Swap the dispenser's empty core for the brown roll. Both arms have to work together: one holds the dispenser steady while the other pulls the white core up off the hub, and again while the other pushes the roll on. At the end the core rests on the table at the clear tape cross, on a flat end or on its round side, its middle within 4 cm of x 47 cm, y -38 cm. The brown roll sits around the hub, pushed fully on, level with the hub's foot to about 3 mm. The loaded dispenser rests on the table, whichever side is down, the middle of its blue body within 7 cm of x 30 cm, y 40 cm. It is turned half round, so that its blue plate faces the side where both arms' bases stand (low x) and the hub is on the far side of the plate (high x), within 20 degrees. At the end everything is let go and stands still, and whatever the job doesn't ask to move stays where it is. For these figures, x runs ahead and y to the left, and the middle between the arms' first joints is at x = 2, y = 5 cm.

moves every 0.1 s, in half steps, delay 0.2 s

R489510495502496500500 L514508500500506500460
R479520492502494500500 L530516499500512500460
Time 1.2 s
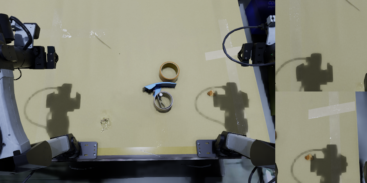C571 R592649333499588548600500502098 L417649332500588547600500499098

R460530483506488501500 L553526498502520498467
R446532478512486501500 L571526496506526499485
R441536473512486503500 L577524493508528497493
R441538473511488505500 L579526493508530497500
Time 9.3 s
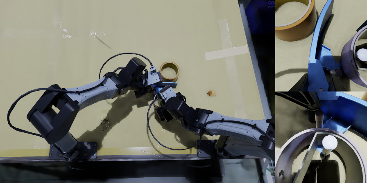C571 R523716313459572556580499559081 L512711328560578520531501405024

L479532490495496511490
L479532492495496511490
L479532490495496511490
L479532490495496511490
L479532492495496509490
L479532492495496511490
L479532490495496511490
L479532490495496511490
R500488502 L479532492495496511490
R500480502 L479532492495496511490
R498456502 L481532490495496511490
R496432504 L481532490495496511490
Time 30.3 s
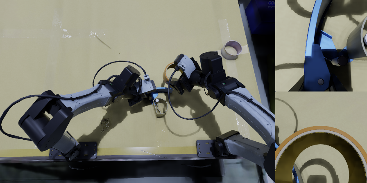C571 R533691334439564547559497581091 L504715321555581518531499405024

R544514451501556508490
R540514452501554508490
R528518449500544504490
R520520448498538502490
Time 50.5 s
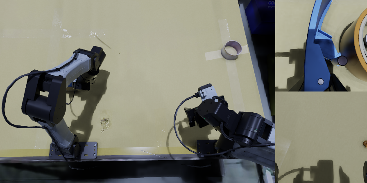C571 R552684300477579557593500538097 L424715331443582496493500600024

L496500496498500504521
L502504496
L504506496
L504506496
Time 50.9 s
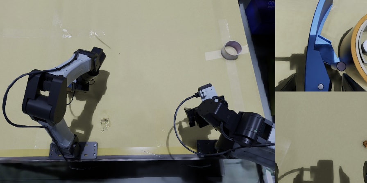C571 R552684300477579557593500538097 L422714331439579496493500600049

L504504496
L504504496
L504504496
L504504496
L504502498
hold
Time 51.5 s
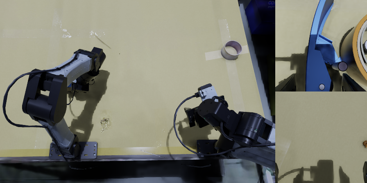C571 R552684300477579557593500538097 L422715331440580495493501600049

hold
hold
hold
L502494502
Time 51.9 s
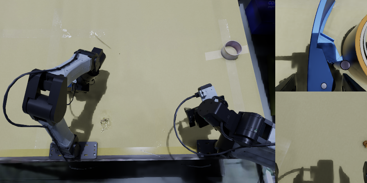C571 R552684300477579557593500538097 L422715330441580494493501600049

L506486503
L511470507
L518454516
L525434527510502497500
L525422529513504495500
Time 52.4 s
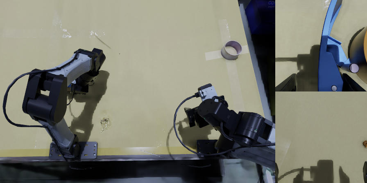C571 R552684300477579557593500538097 L422713328439579490492506599049

L519404526515510490500
L515388524518514486500
L512396521516518486500
L510416519514518487500
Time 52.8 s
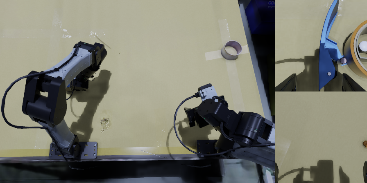C571 R552684300477579557593500538097 L424703329440579490494507600049

L506448515509514491500
L505466513507510493500
L505472513509508495500
L505474513509506495500
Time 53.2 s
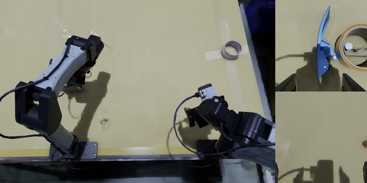C571 R552684300477579557593500538097 L425693330443582496500505600049

L505472513511504495500
L505472513511504495500
L503476510508504497500
L501486506
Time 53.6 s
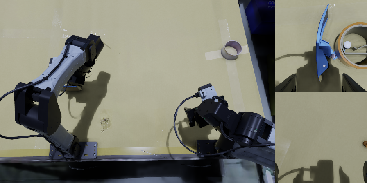C571 R552684300477579557593500538097 L425692330444583498502504600049

L500496502
hold
hold
hold
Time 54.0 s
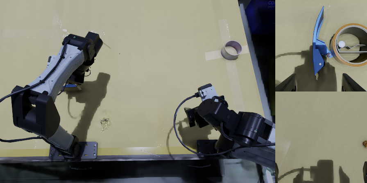C571 R552684300477579557593500538097 L426690331445583501503501600049

hold
hold
hold
hold
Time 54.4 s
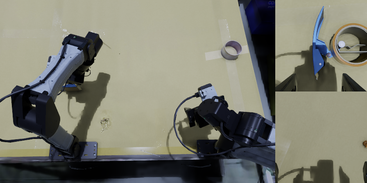C571 R552684300477579557593500538097 L426690331445583501503502600049

hold
hold
hold
hold
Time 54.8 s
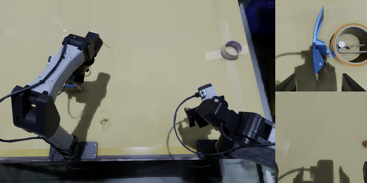C571 R552684300477579557593500538097 L426690331445583501503502600049

hold
hold
hold
hold
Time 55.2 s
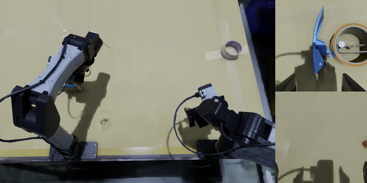C571 R552684300477579557593500538097 L426690331445583501503502600049

done
